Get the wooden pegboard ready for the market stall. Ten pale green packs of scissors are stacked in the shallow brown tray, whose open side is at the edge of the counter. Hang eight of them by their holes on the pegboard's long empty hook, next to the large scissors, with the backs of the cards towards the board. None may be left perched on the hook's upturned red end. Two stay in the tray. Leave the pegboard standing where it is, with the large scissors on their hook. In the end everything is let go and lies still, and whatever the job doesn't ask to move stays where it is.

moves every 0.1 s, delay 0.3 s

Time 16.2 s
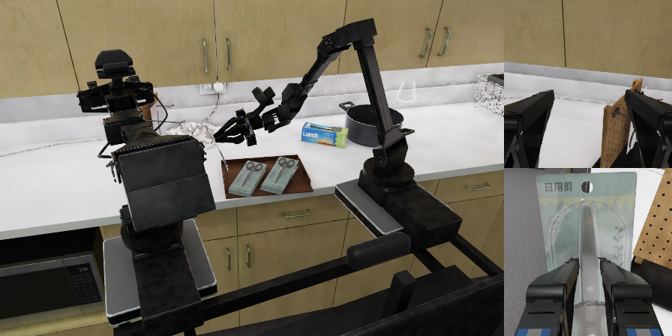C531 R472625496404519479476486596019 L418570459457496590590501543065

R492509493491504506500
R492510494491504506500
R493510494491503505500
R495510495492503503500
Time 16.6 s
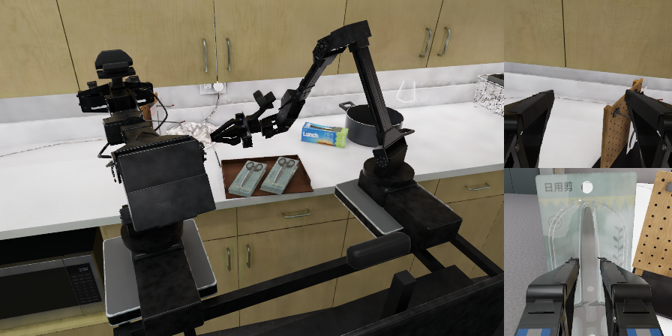C531 R470623495402510482481491598019 L418570459457496590590501543065

R497511495495501501500
R498512495496500500500
R499512495497499499500
R499511495
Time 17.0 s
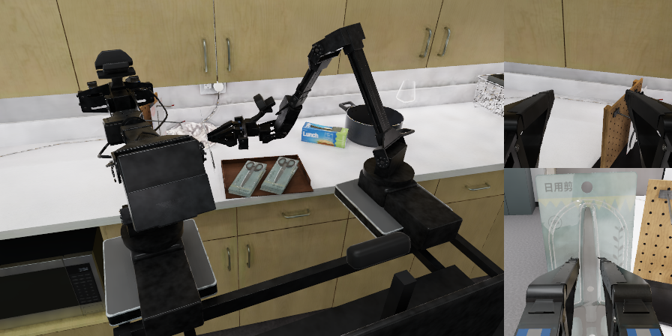C531 R467623495401502487487497599019 L418570459457496590590501543065

R499511495
R499511495
R499508496
R499504498
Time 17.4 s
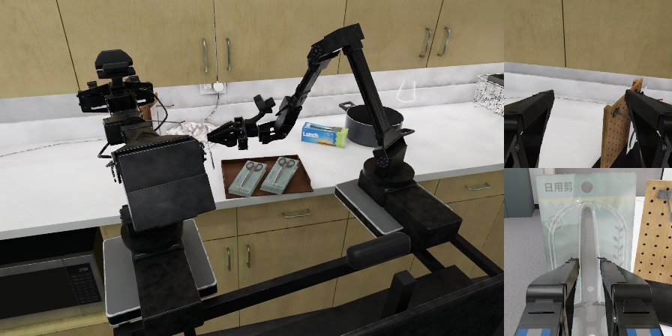C531 R467623495401501487487498599019 L418570459457496590590501543065

hold
hold
hold
hold
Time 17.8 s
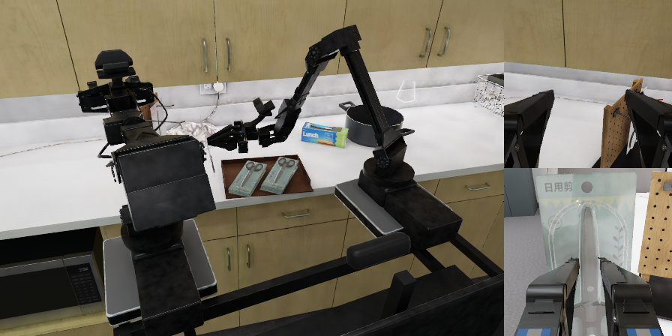C531 R467626494401502486486500599019 L418570459457496590590501543065

R499502508500502501500
R499505516500504502500
R499507527501507503500
R499509536501510504500
R497510542501513504500
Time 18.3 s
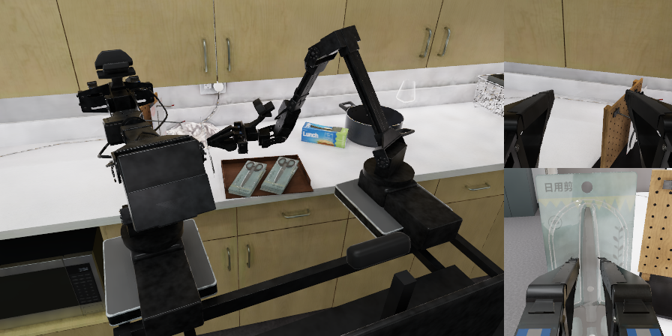C531 R467627494401502487487501599019 L418570459457496590590501543065

R495509543501515505500
R491507538501515506500
R488505533501516506500
R486502523501514506500
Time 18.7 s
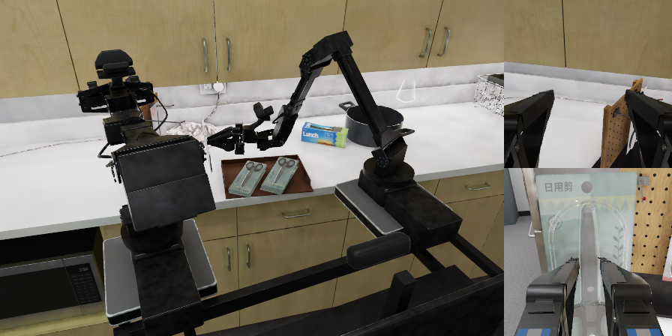C531 R466630505400498498498500600019 L418570459457496590590501543065

R484499514502512505500
R483501507501507503500
R484502505501504502500
R490501505
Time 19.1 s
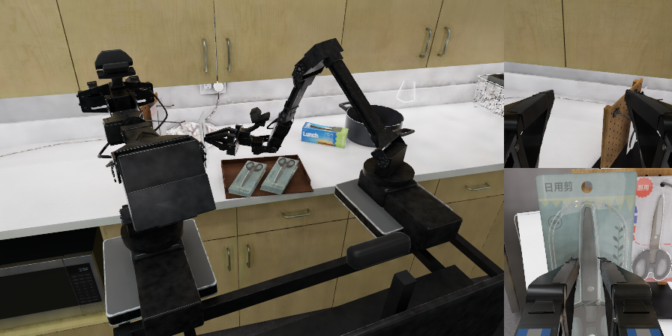C531 R462633515402491516516501599019 L418570459457496590590501543065

R491501504
R492501504
R491501503
R492500502
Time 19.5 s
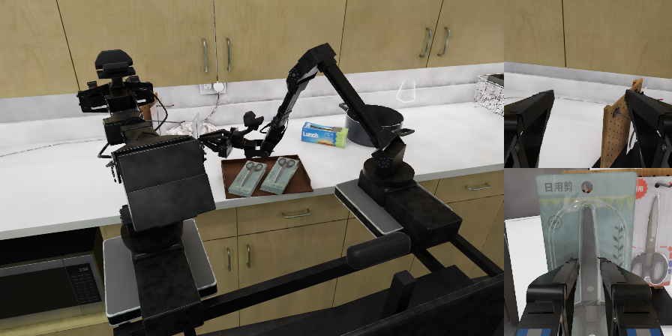C531 R457634516403489521521501598019 L418570459457496590590501543065

R492501503
R493500503
R493499502
R493499502
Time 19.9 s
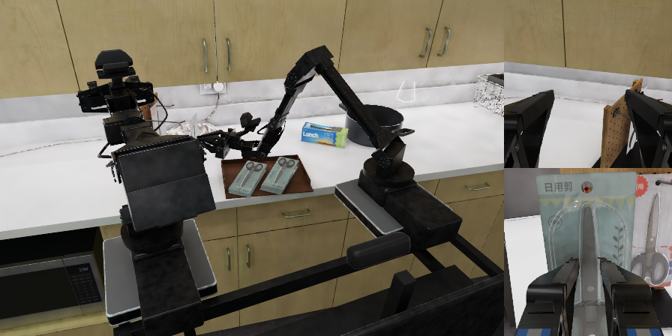C531 R455636517403489521521501598019 L418570459457496590590501543065

R495498502
R497497502
R498497501
R499497502
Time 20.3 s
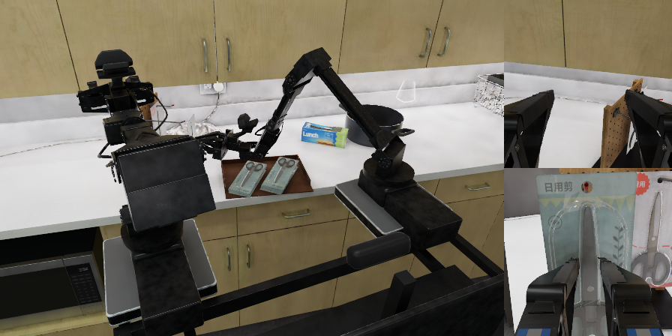C531 R453637517403489521521501598019 L418570459457496590590501543065

R498496501
R499496502
R499497500
R500498501
R499497500
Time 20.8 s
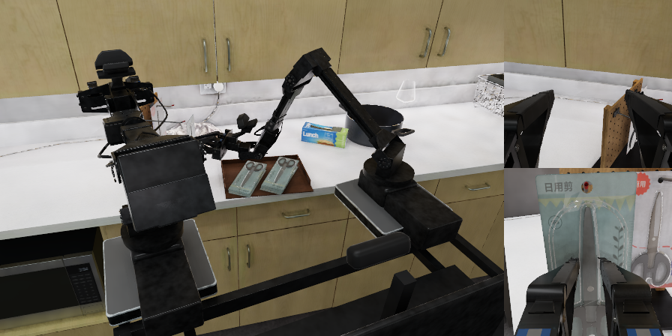C531 R453637518403489521521500598019 L418570459457496590590501543065

R500498501
R499497500
R500498501
R500498500
R500498500
R500498500
R500498500
R497499500
R494499501
R492501502
R494503501
R497507500
R500508500
R501508500
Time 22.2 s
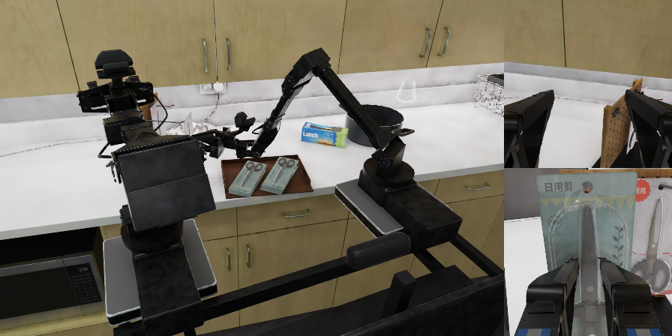C531 R450635518403488521521499598019 L418570459457496590590501543065

R501510500
R501509500
R501508499
R501504500
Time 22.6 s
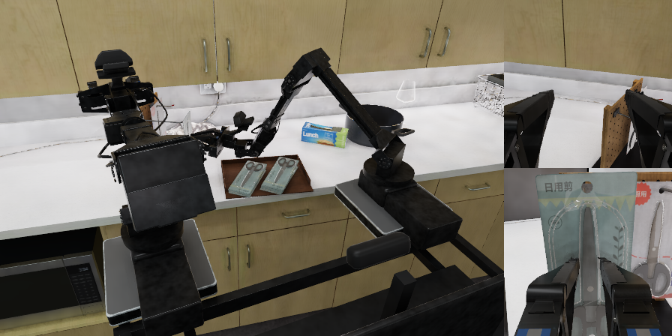C531 R450635518403488521521499598019 L418570459457496590590501543065

R500502500
hold
hold
hold
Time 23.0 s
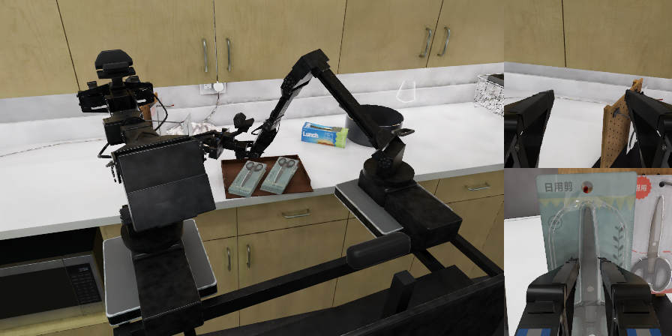C531 R450636518403489521521499598019 L418570459457496590590501543065

hold
R498500500
R495500500
R494500500
R494500500
R494501501
R494502501
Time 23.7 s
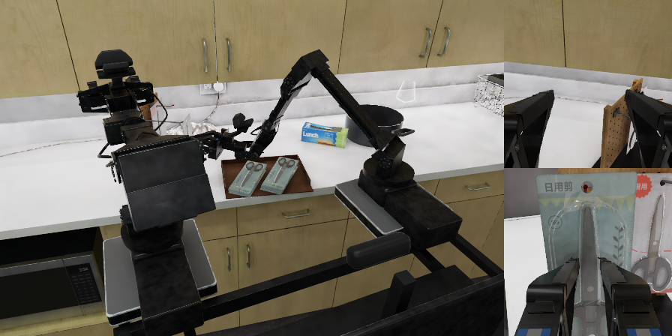C531 R449637518403489521521500598019 L418570459457496590590501543065

R496501501
R498501501
hold
hold
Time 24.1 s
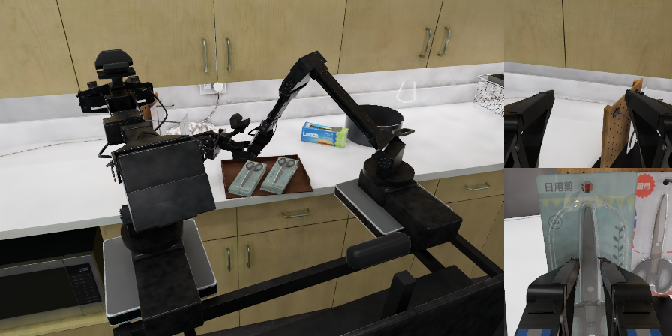C531 R447637518403489521521500598019 L418570459457496590590501543065

hold
R497501501
R493502501
R491503502
R489503501
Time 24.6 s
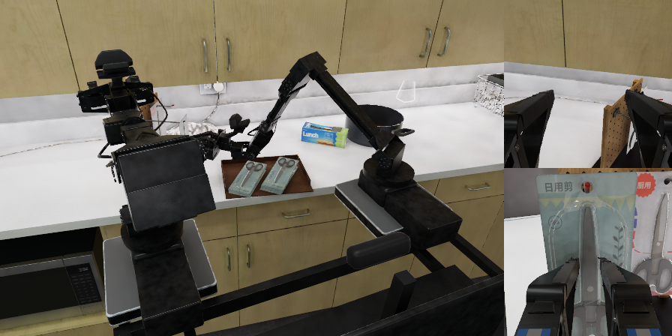C531 R447637519403489521521500598019 L418570459457496590590501543065

R480502502
R472500504
R469499504
R472499503
